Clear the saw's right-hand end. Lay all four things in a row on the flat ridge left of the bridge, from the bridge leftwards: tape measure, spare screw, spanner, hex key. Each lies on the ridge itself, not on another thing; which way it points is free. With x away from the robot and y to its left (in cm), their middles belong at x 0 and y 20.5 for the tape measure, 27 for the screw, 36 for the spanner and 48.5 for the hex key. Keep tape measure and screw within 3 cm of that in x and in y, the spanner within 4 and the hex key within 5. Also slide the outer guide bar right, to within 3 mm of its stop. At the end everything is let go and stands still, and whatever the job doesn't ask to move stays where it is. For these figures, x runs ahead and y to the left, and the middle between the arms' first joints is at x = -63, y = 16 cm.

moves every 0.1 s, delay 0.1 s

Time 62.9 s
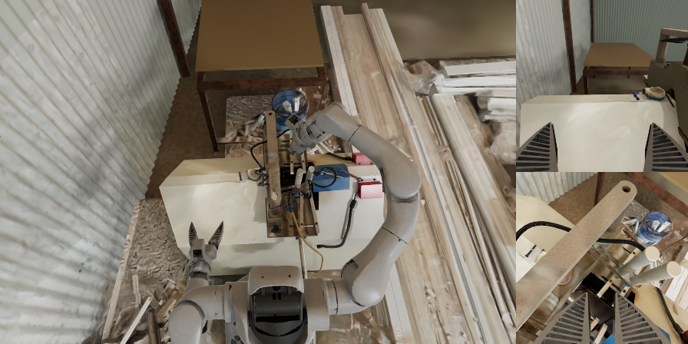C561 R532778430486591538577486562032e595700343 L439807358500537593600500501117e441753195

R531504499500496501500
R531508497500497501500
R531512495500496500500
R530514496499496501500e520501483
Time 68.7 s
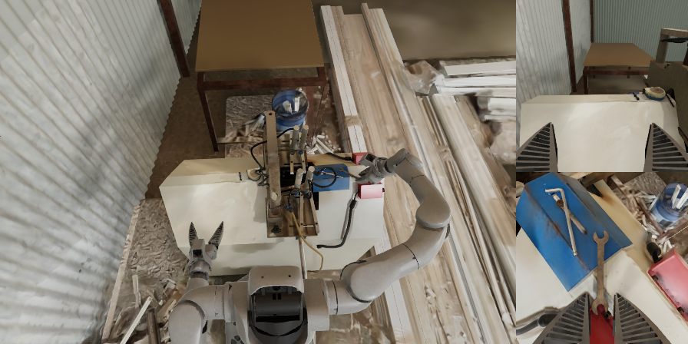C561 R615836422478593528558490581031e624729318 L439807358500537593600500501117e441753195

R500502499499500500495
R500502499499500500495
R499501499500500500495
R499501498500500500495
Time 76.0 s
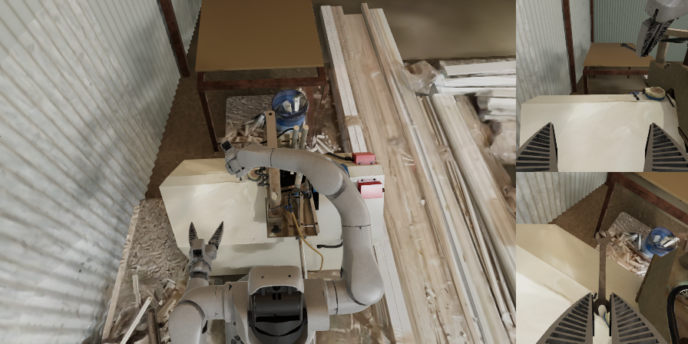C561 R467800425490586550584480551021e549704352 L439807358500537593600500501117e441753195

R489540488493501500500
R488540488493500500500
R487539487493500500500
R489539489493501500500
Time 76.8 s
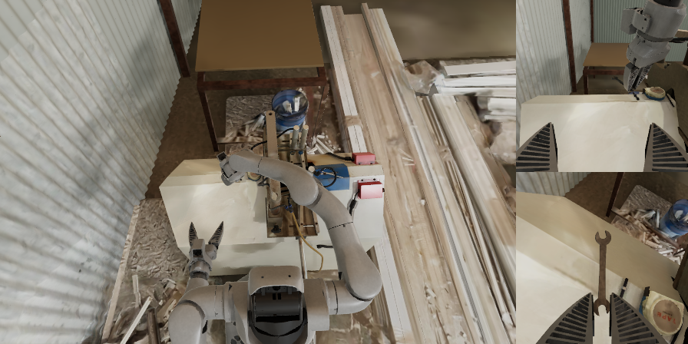C561 R461826420491592537585488552021e537726351 L439807358500537593600500501117e441753195

R494519496
R497518497
R497516496498500500500e491521494
R498513497e491520494
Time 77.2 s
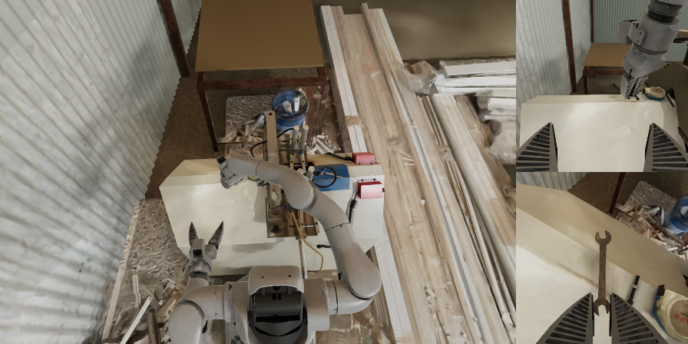C561 R459832419490593536585489552021e534731349 L439807358500537593600500501117e441753195

R499514494
R498510496
R498508498
R498508498
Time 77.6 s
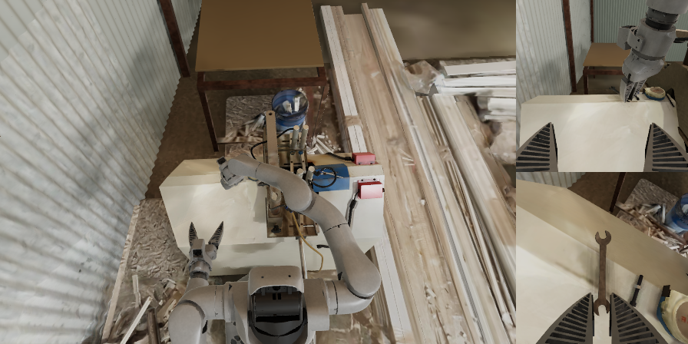C561 R459836419490593535585490552021e532736348 L439807358500537593600500501117e441753195

R499509498
R499509497
R500507497
R499504497499501500514e497509497
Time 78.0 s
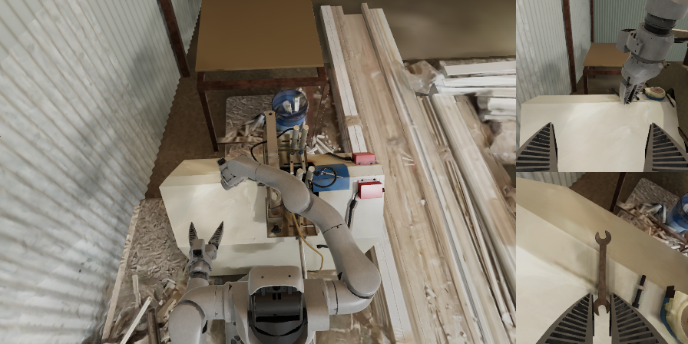C561 R459837419490593535585490552021e531738347 L439807358500537593600500501117e441753195

R499503498499501500512e497509497
R500505496499500500507
R499504496
R498502498
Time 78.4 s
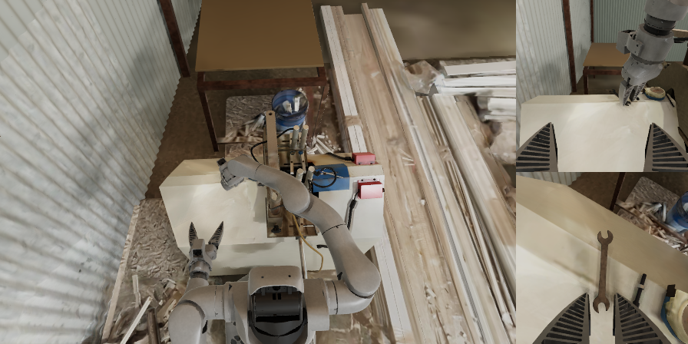C561 R459838419490593534585490552031e531739346 L439807358500537593600500501117e441753195

hold
R499501499
R499502498
R499501498
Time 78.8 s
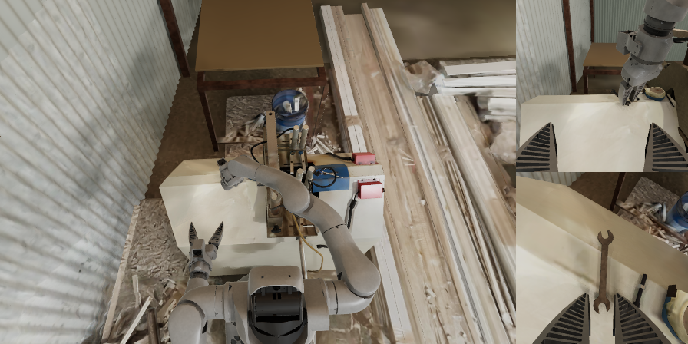C561 R459838419490593534585490552031e531739346 L439807358500537593600500501117e441753195

hold
hold
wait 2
R500489500
R501478498
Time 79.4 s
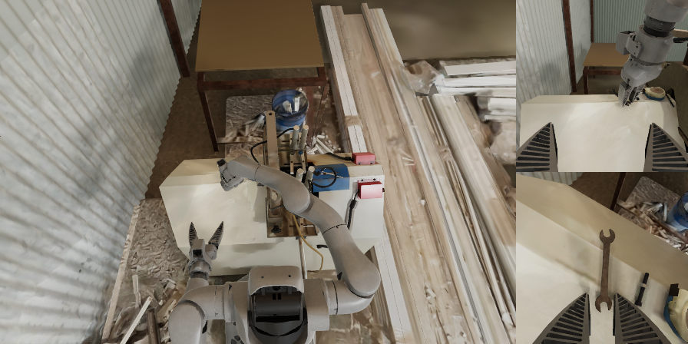C561 R459838418491594534585490552031e531738347 L439807358500537593600500501117e441753195

R504462502
R508452507502500500500
R513447512503499500500
R515446514503498500500
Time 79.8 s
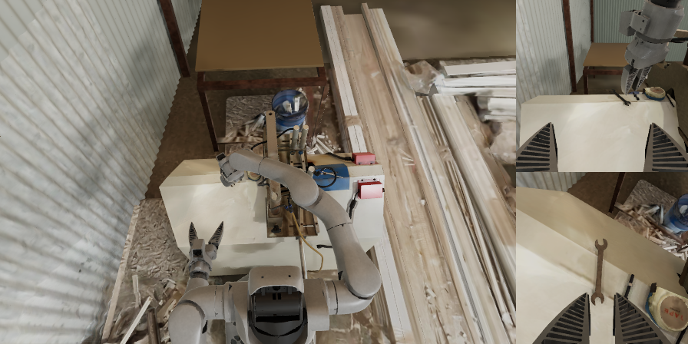C561 R460824419490593535585489552031e536731350 L439807358500537593600500501117e441753195

R517445516503498500500e515472505
R516445515502498500500e512472503
R519447516503498499500
R517445515503499500500
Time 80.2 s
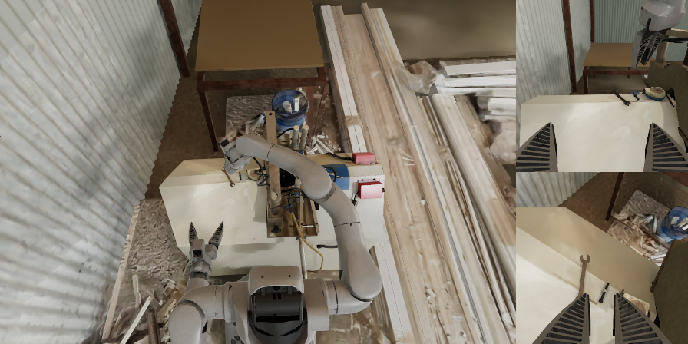C561 R467804424489592538583487554031e542719353 L439807358500537593600500501117e441753195

R520446513502498500500
R524448513502497500500
R533454514503495500500
R540459513502494500500
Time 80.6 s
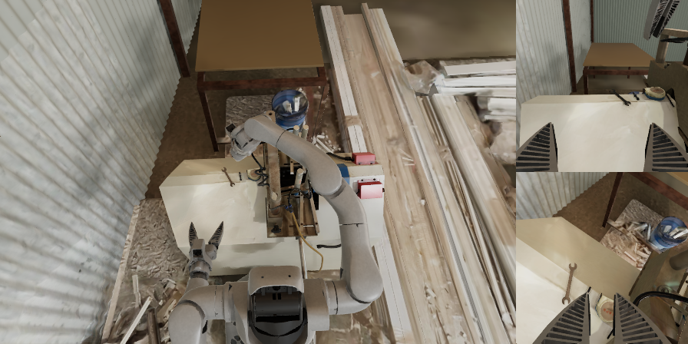C561 R476782430487591540580486558031e549708353 L439807358500537593600500501117e441753195

R542470509501495500500
R539480506501495500500e532481497
R536485505500495500500e529482496
R538487505500495499495
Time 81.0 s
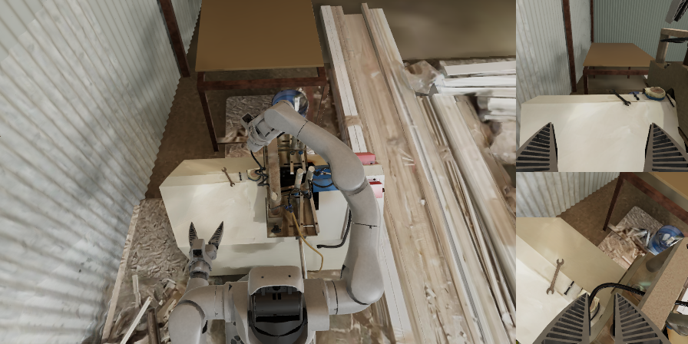C561 R489775433484591539576486564031e560702353 L439807358500537593600500501117e441753195

R539492503500495499495
R537495501499495500500
R538497500499495500500e532490491
R538500499499494500500e533488489
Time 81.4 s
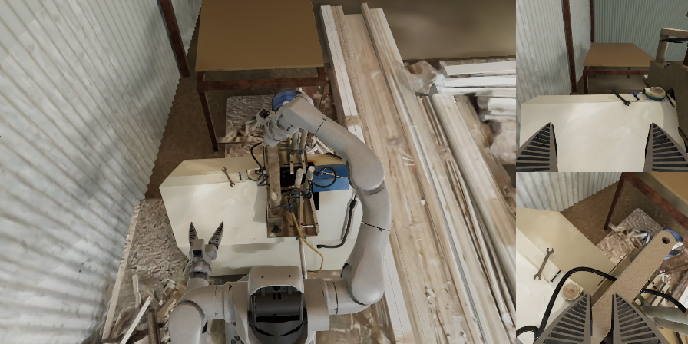C561 R506774434481591536570487570026e573700351 L439807358500537593600500501117e441753195

R537494503501494500500
R536497502500495500500
R537501501500495500500
R537501501500495500500e528492485
